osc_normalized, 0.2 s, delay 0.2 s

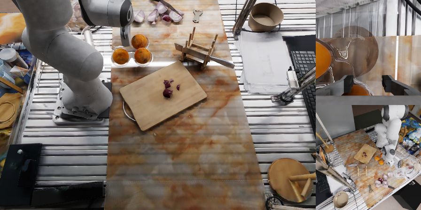R 322 -128 60, -4 0 -100, 100 4 -4, 51. Camera -375 -280 827, 40 1 -92, 0 -100 -1

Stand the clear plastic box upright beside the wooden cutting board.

[0.001, 0.000, 0.006, 0.005, 0.005, 0.000, 0.70]
